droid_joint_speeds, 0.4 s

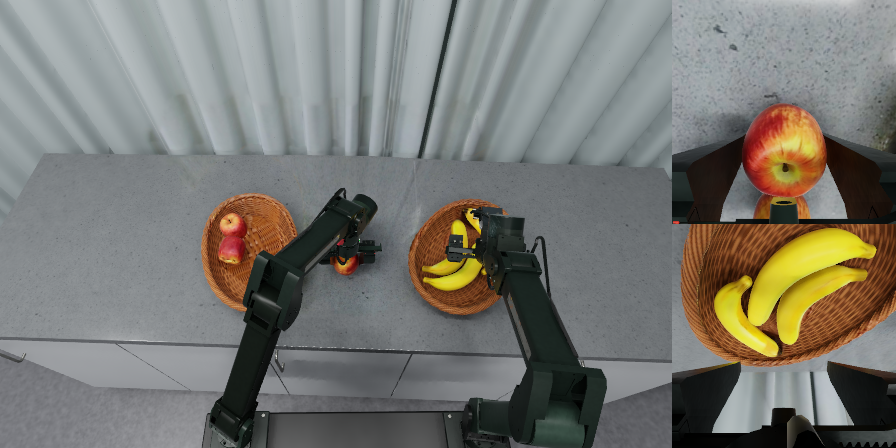R joints -7 81 57 -27 0 0, 376 -290 153, 63 -7 -77, 11 99 0, 83. L joints -32 134 111 -65 -4 -33, 398 16 36, 7 1 -100, -3 100 1, 65. Camera -93 22 976, 55 2 -84, 0 -100 -2

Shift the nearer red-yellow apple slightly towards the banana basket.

[0.00, 0.00, 0.00, 0.00, 0.00, 0.00, 0.00, -0.04, -0.05, 0.19, -0.23, 0.00, -0.04, 0.70]
